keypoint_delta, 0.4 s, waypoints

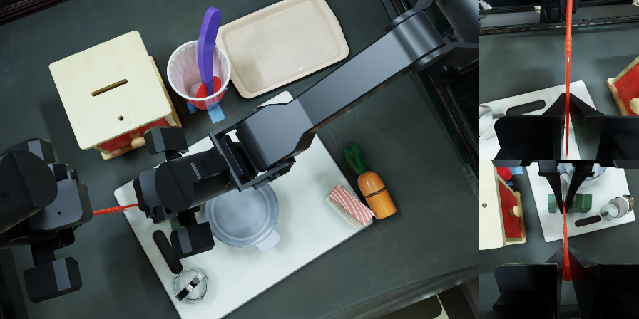R -213 551 13, 33 94 8, 28 -2 -96, 3. L -134 618 33, -72 66 -23, -28 3 96, 2. Camera 704, 0 99 16, 100 0 0

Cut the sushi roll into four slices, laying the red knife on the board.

R506488479502499496499499505 L506487480502500496499500504
